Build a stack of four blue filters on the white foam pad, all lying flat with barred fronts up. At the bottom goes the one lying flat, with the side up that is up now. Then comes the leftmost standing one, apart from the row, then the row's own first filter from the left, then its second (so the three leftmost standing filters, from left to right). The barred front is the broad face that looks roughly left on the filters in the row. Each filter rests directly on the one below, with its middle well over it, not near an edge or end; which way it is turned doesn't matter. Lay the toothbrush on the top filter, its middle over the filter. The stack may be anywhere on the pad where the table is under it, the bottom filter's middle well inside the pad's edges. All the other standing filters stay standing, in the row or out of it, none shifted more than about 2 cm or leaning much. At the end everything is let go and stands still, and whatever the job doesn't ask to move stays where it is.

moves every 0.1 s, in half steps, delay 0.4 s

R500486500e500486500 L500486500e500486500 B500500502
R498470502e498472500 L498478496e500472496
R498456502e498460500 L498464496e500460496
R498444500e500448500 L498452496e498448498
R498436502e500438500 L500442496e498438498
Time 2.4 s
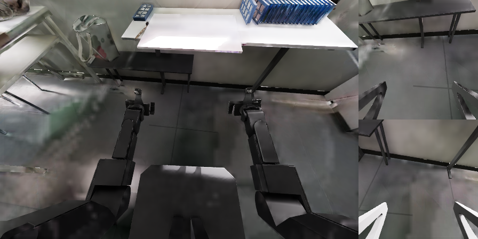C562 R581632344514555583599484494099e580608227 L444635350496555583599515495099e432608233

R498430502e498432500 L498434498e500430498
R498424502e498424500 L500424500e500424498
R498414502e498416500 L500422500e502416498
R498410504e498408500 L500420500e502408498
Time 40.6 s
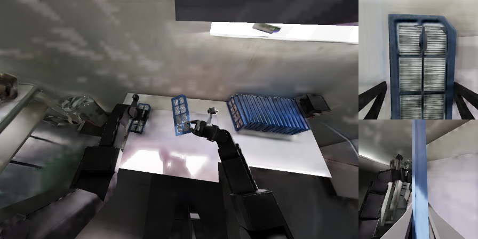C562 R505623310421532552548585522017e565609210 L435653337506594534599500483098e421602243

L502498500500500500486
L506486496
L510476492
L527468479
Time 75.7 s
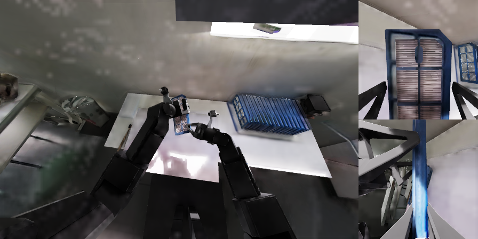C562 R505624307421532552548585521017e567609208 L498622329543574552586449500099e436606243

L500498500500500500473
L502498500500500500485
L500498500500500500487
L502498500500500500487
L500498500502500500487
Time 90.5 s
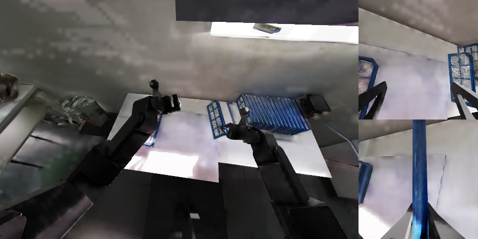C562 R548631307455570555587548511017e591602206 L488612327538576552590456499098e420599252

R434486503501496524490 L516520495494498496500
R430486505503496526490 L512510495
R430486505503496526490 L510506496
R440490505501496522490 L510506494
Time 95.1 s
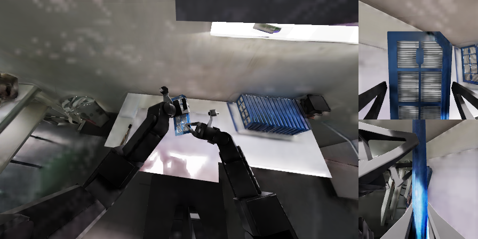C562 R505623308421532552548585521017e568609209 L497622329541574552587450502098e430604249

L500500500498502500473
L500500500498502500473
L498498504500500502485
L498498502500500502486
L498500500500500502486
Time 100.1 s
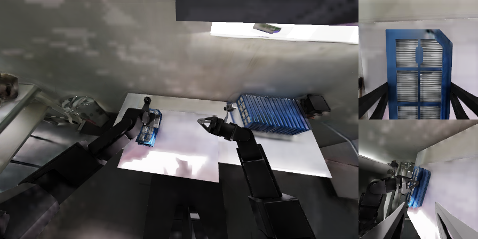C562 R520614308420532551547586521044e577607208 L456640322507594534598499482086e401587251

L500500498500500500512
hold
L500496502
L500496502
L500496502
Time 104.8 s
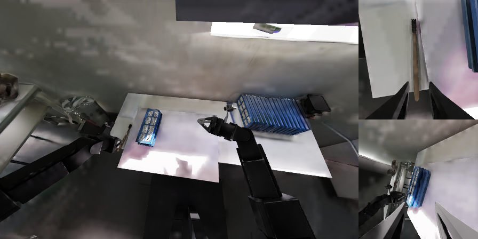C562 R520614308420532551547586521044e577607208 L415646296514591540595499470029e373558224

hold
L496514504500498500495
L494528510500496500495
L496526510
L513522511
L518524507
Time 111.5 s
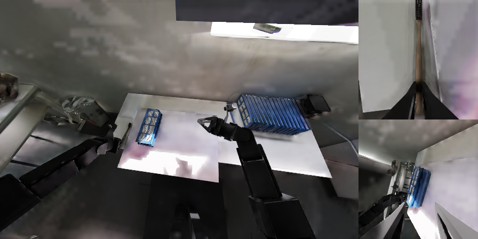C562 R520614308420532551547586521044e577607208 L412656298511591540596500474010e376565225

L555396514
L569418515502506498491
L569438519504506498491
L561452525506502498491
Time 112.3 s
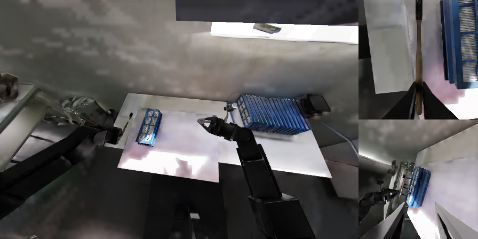C562 R520614308420532551547586521044e577607208 L426631301509591540597501475010e375562227

L553496512
L546504510
L559506513
L538506508
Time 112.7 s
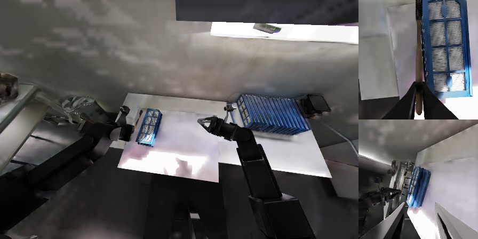C562 R520614308420532551547586521044e577607208 L440629304510591540597500474010e381572231

L520512507
L512518507
L514520505
L510518504
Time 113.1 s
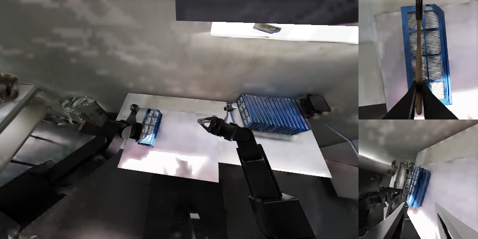C562 R520614308420532551547586521044e577607208 L449629306512590541596499473010e387579235

L504512504
L500512504
L498514506
L498520504
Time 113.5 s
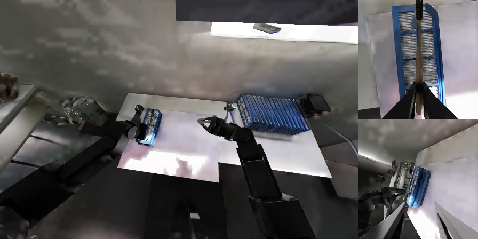C562 R520614308420532551547586521044e577607208 L453631306512591541596499473010e390582236

L500520502
L500514500
L500508498
L498506500
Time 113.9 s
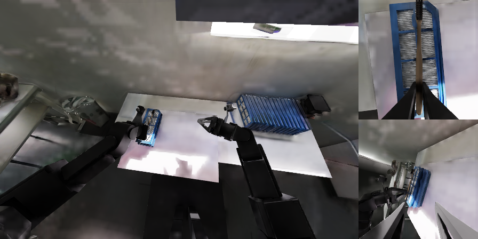C562 R520614308420532551547586521044e577607208 L453633307512590541596499474010e391583236

L498506500
L498506500
L498506498
L500504498
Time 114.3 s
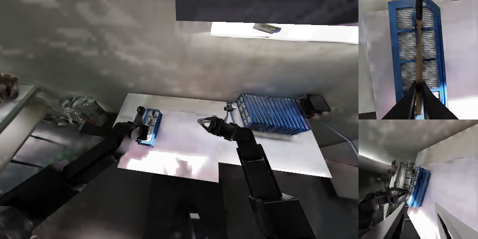C562 R520614308420532551547586521044e577607208 L453635307512590541596500474010e391583236

hold
L500500500498500500521
L502500500498500500521
L502498502500500500516
hold
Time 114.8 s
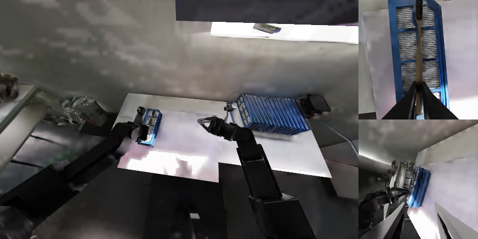C562 R520614308420532551547586521044e577607208 L453636307511591541596500474010e391583236

hold
hold
hold
L498474494
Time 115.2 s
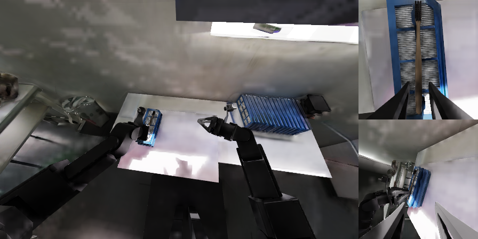C562 R520614308420532551547586521044e577607208 L453636307511591540596500474028e392583237

L497452488
L499420488
L489406486506504500500
L484408491508502502500
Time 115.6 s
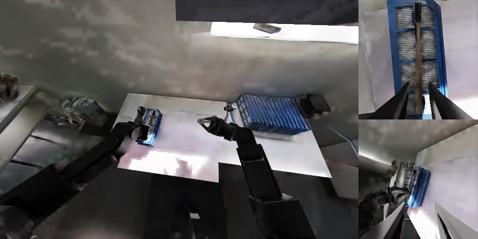C562 R520614308420532551547586521044e577607208 L453636306511591540597500474028e391583237

L486416495508500502500
L494446498508502500500
L490470504506502502500
L484486503
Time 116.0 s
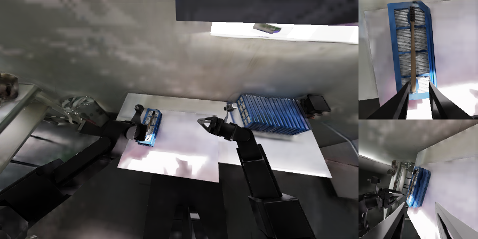C562 R520614308420532551547586521044e577607208 L454625302512592537596498473028e389581237

L486486505
L486486505
L486486505
L490488504
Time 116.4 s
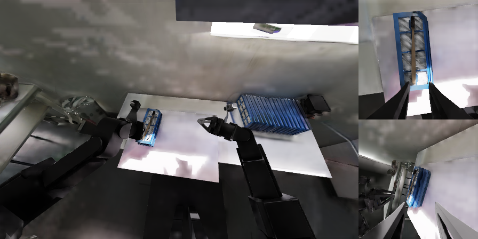C562 R520614308420532551547586521044e577607208 L454618301513591538596498473028e387579237

L494492502
L498496502
hold
hold
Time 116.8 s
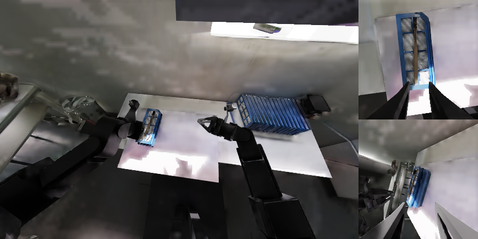C562 R520614308420532551547586521044e577607208 L453617301512591539596499473028e387578237

hold
hold
hold
hold
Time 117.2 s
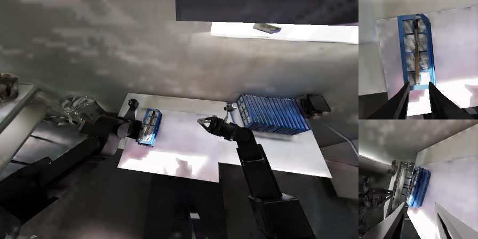C562 R520614308420532551547586521044e577607208 L453616302512591540596499473028e386578238

hold
hold
hold
hold
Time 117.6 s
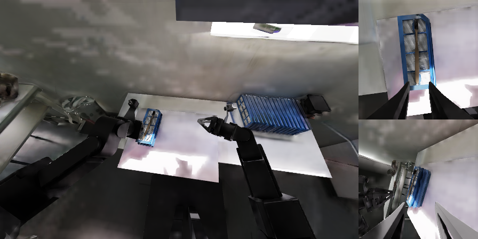C562 R520614308420532551547586521044e577607208 L453616302512591540596499473028e386578238

hold
hold
hold
hold
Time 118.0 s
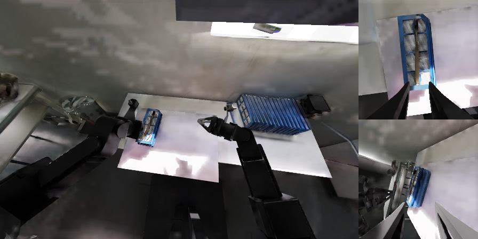C562 R520614308420532551547586521044e577607208 L453616302512591540596499473028e386578238

done
